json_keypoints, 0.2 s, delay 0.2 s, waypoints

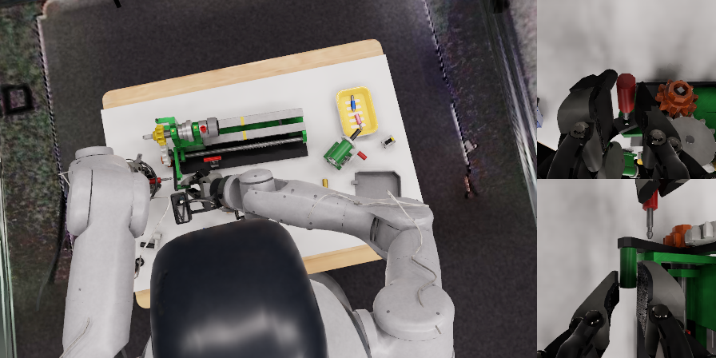R 362 109 81, 30 69 -66, 92 -3 39, 14. L 397 203 69, 2 -23 -97, 100 -2 2, 13. Camera 155 -49 1361, 14 -3 -99, -20 -98 0
{"right": {"points": [326.5, 26.5, 160.3, 346.8, 109.4, 74.3, 377.8, 108.5, 87.3]}, "left": {"points": [394.5, 231.3, 185.4, 413.0, 203.0, 69.1, 380.2, 203.7, 68.3]}}

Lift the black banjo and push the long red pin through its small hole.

{"right": {"points": [326.6, 26.8, 160.0, 347.7, 109.7, 74.3, 377.1, 108.8, 86.6]}, "left": {"points": [394.4, 223.4, 186.7, 406.8, 195.0, 70.3, 386.8, 195.5, 69.8]}}
